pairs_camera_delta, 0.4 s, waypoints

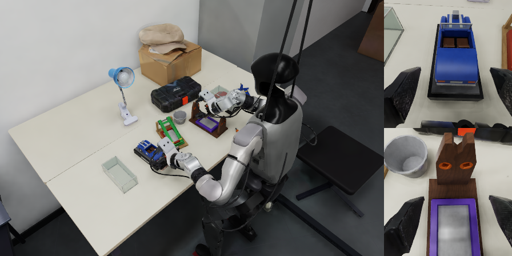R 51 -74 1355, -51 17 84, 68 -53 52, 78. L -135 114 1177, -66 -8 75, 67 -53 53, 82. Camera 961, 0 -71 -71

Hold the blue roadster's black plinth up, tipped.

R: position x=+0 y=+0 z=+0 rotation rx=+0.0 ry=+0.1 rz=+0.0 grip=+1 | L: position x=-17 y=+16 z=+37 rotation rx=+0.2 ry=-0.2 rz=+0.6 grip=-1
